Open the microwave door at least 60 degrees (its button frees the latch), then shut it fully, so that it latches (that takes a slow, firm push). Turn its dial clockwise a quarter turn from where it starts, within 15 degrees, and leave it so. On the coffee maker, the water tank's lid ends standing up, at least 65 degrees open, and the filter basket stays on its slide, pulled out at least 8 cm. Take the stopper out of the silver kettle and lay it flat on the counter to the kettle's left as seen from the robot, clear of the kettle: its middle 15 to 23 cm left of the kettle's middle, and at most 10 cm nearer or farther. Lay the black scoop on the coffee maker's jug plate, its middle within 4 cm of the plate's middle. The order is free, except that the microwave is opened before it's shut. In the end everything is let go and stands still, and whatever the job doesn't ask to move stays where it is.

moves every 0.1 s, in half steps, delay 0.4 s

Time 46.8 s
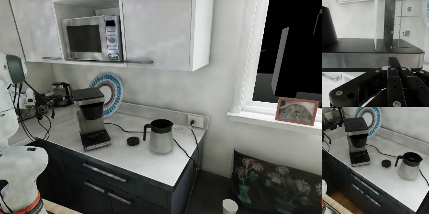C521 R347585524586507550450499586001e348523403

R496500502
R496500502
R496500502
R496500502
R496500502
R496502502
R496502499
R494502498
R494500498
R495498496
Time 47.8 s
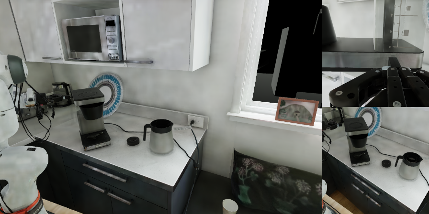C521 R347584524587507550450499587001e348523404

R495498496
R495498496
R506496502
R516496505
R525496510
R530496513
R526496512
R520494513
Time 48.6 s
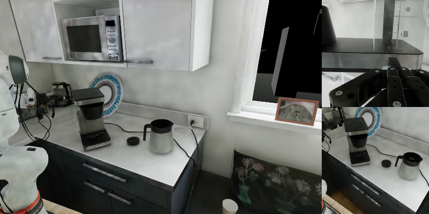C521 R347585525587507549451500587001e348524405

R511488509
R507482508
R508470509
R508460509
R508452509
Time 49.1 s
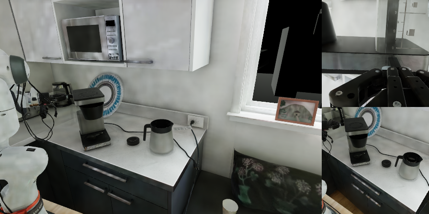C521 R351584526588505548452500588001e348524405

R507450511
R504444518
R498442526
R491444538
R484448546
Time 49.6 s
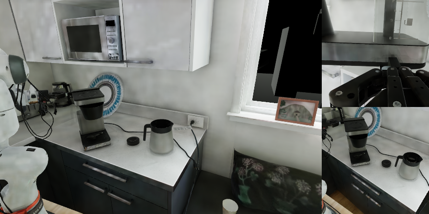C521 R350579527588505548452501588001e348523404

R483466545
R482484539
R484498533
R485502529
R484500523
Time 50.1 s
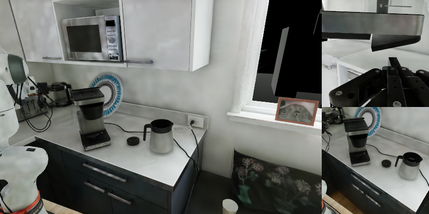C521 R349569531588505548452500588001e348523403

R484496521
R484494518
R486496512
R488498506
R490500503
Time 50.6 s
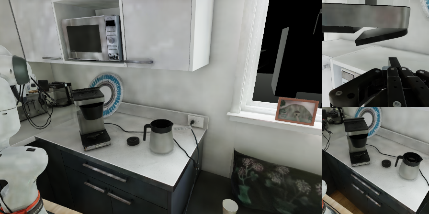C521 R347567537587506549451500587001e348525408

R490500500
R493498499
hold
hold
hold
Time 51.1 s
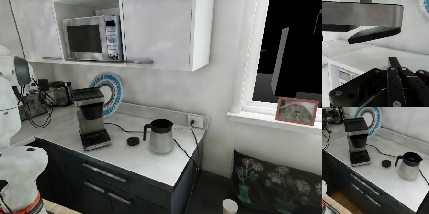C521 R346566539587507549451500587001e348525409

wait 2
R488504486
R475508473
R487530455
R507550439
R517550445
R533554435
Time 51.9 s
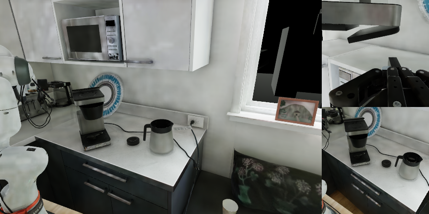C521 R344566539587507549451500587001e348525410

R542556424504502505500
R537542433504502505500
R541528451504500505500
R543516470505500506500
R545512484504498508500
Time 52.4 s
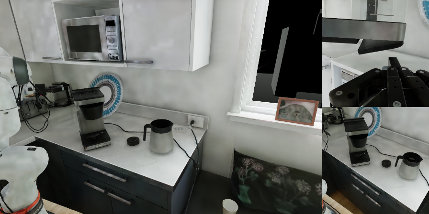C521 R343573533587506549451503587001e347525408

R542512492504498508500
R534502496504498508500
R522490497505498506500
R512474507505496506500
R508458516504498505500
